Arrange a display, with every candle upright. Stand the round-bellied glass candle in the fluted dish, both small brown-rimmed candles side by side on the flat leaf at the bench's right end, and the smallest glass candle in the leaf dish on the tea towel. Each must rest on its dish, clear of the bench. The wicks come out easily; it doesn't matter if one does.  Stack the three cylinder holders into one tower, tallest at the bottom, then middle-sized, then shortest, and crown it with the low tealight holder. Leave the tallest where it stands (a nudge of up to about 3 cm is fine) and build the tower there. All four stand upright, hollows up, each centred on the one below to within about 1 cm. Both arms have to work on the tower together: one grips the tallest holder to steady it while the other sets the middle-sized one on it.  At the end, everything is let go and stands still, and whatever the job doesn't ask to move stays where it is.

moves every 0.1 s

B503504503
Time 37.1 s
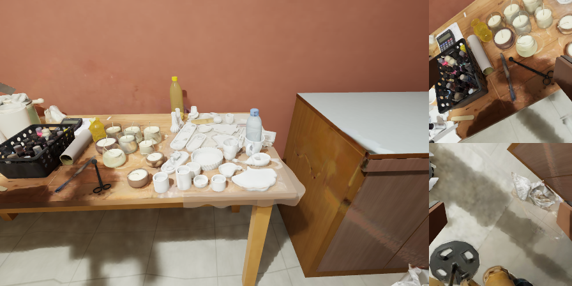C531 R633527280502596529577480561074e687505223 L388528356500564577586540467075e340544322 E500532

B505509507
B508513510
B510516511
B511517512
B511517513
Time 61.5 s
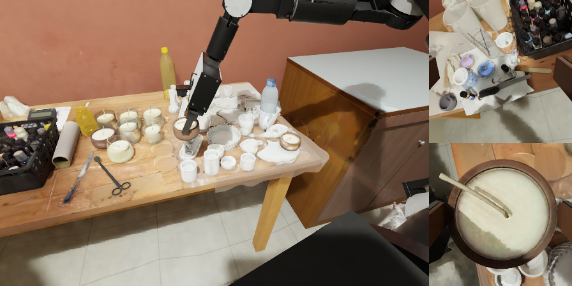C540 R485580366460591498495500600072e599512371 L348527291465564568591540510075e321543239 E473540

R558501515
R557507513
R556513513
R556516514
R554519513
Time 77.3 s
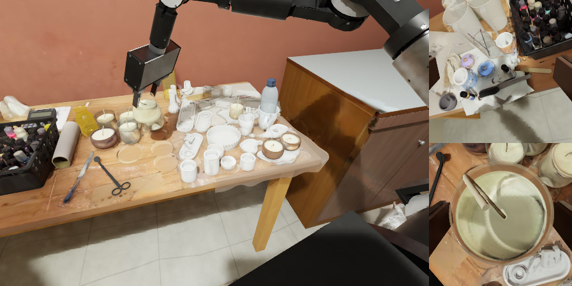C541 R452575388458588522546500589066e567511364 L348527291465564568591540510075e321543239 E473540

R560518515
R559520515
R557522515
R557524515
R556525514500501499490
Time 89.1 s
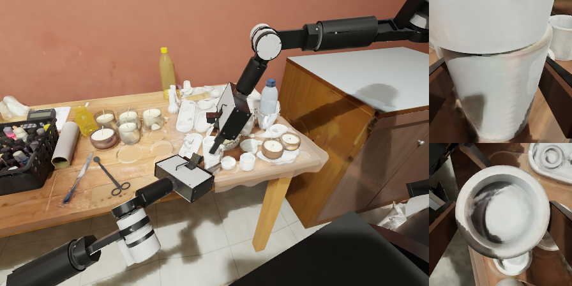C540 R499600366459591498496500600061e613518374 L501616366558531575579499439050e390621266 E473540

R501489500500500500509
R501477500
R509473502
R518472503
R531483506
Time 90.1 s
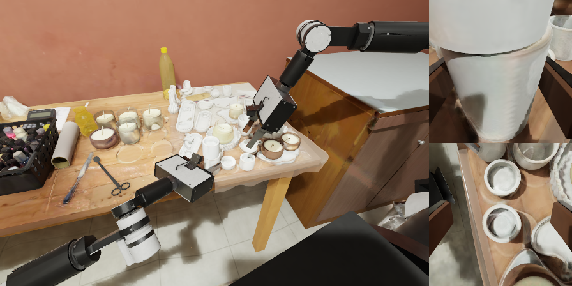C540 R527599370459591499496500600066e640523367 L501616366558531575579499439050e390621267 E473540

R512531502
R505523500
R502512499
R500502500
R500500500
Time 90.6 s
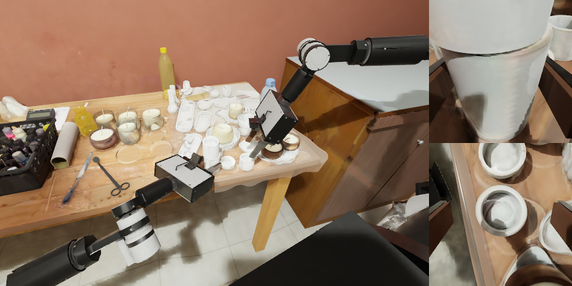C540 R529607371459591498496500600066e643528368 L501616366558531575579499439050e390621266 E473540

hold
R499511500 L500500500500500500526
R498522501 L500500500500500500526
R499521500 L500499500500500500516
R500518499
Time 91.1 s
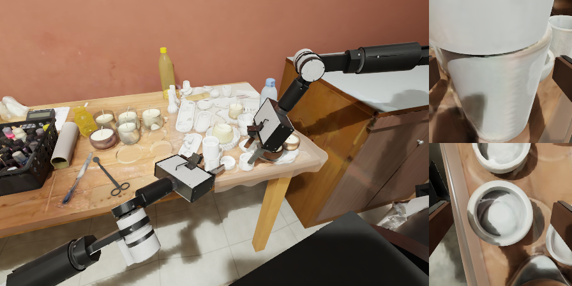C540 R528615371459591498496500600066e641530370 L501616366558531575579499439074e390621267 E473540

R500516499 Le493492504
R500514500 Le492491505
R500507500
hold
hold
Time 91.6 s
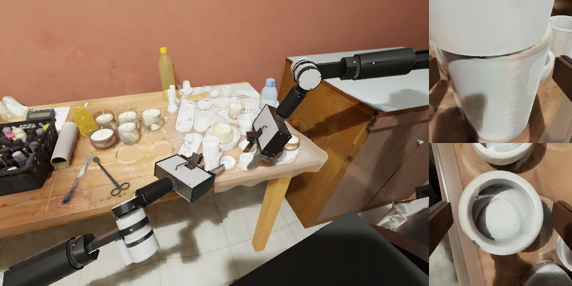C540 R528620371459591498496500600066e641531371 L501616366558531575579499439074e387619268 E473540

hold
R500500500500499500460 L493496491
R500500500500499500460 L485492482
R500500500500500500460 L478488477
R500500500500500500460 L473485474
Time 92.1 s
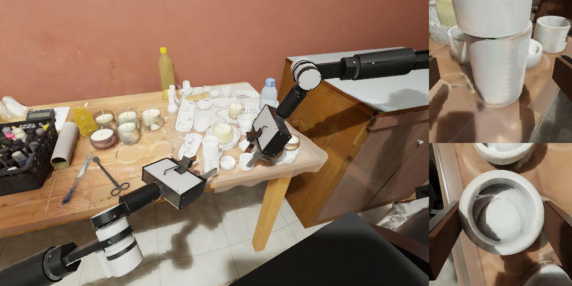C540 R528620371459591498495500600049e641531371 L493612358558531575579500439074e380620265 E473540

R500488500500500500460 L472483474
R500476500 L471483477
R498461501 L476484481e473493494
R498450501 L480486483
R490446500 L489492491
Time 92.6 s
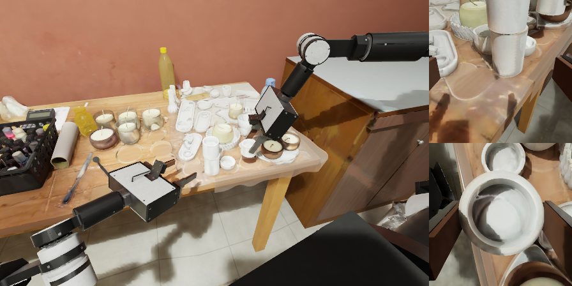C540 R528602370460592498495501600049e640525368 L481604347558531575579500439074e367618262 E473540

R481445498 L497498499
R468454495e470471498
R458464493e459471501
R454479492
R453492492
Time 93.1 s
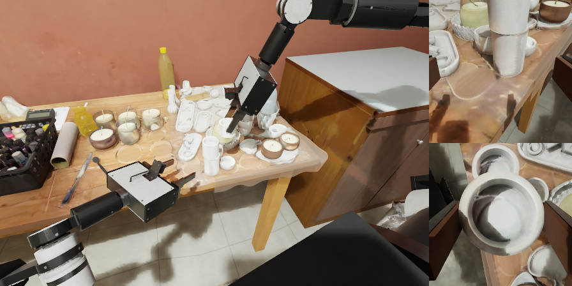C540 R508583367459591498495500600049e624513368 L480604347558531575579500439074e366617261 E473540

R464501493
R476506495
R488504498
R497501499
hold
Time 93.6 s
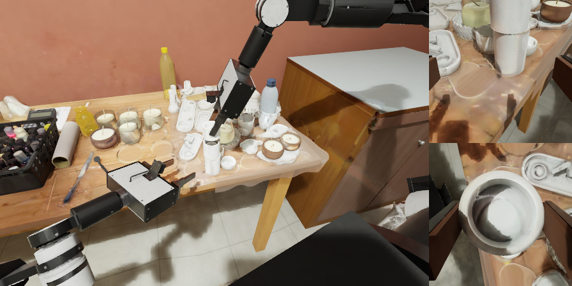C540 R499584366459591498495500600049e613512370 L480604347558531575579500439074e366617261 E473540

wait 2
R501505500
R503511499
R502512499
R501510500
R501505500
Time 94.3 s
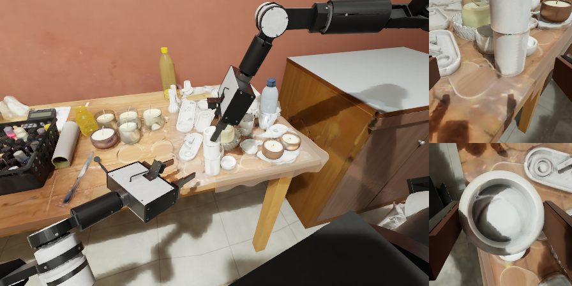C540 R500589365459591498495500600049e614513371 L480604347558531575579500439074e366617261 E473540

hold
hold
hold
R500500500500501500516
R500500500500501500516
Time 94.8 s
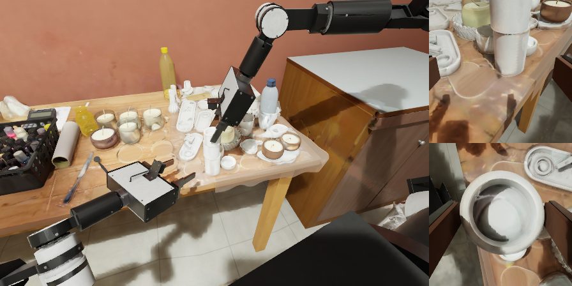C540 R500589365459591498496500600060e614513370 L480604347558531575579500439074e366617261 E473540

R501488500500500500509
R501476500
R512468505500502500500
R523465510500504500500
R525478511501505501500
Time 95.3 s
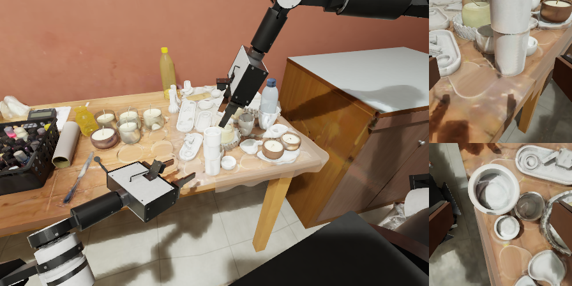C540 R507576368460592500500500600065e620509367 L480604347558531575579499439074e366617261 E473540

R524493511501504501500
R517513507500503500500
R509528504500503500500
R505543502
R502553500
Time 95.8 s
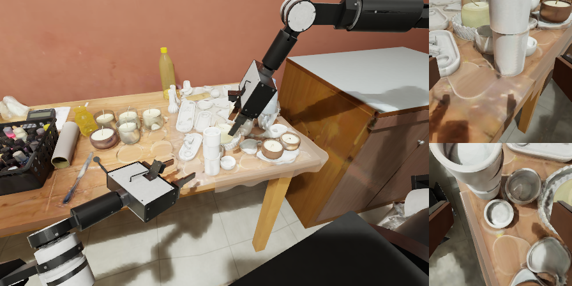C540 R513589371459591503505499600065e627514368 L480604347558531575579499439074e366617261 E473540

R501552499
R501550499
R501537499
R501526499
R500513500
